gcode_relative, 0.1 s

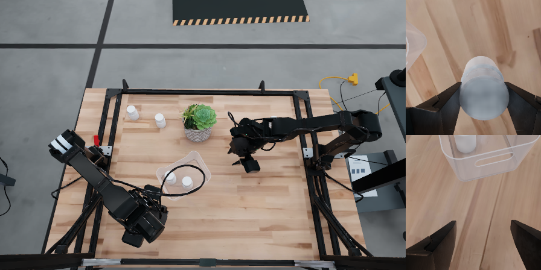R -8 -97 115, -21 58 -79, 96 29 -5, 47. L -237 205 143, -2 -8 -100, -95 32 -1, 36. Camera -339 25 1046, 42 -1 -91, 1 -100 1

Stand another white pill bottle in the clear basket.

T1 G91 G1 X2.3 Y-4.2 Z0.0 A-0.1 B-0.1 C-0.7 S46.1
T2 G91 G1 X1.9 Y-1.5 Z0.7 A0.0 B0.0 C0.0 S25.5
